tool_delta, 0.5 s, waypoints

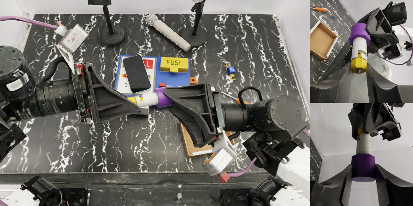R 27 377 182, -99 -15 -5, 15 -99 3, 36. L -47 365 169, 94 17 29, 31 -75 -58, 22. Camera 717, 0 91 42, 100 0 0

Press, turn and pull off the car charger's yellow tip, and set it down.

R503500502500502501464 L501500471498499503478
